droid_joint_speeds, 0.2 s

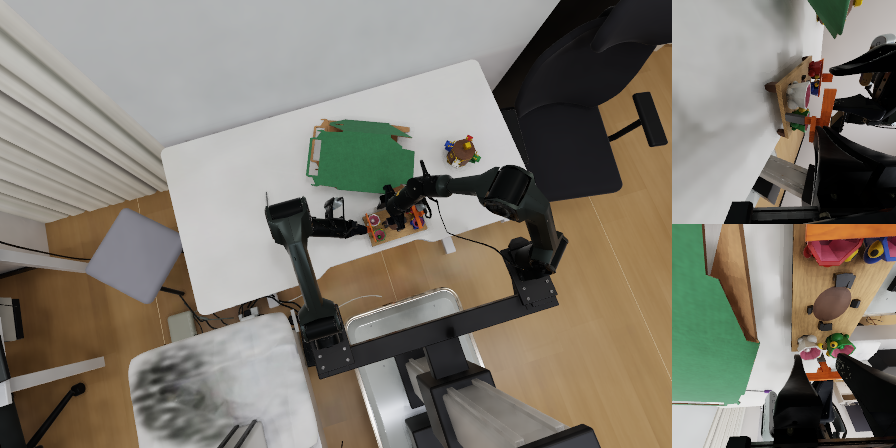R joints 43 127 -67 46 24 93, 259 24 91, -1 36 -93, -100 1 1, 46. L joints -1 145 -54 -77 63 90, 233 102 82, -23 -87 -44, -11 -42 90, 0. Camera 42 257 1255, 20 -6 -98, -29 -96 0

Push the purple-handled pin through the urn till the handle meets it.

[-0.28, -0.23, 0.38, 0.21, 0.00, -0.51, 0.55, 0.00, 0.00, 0.00, 0.00, 0.00, 0.00, 1.00]
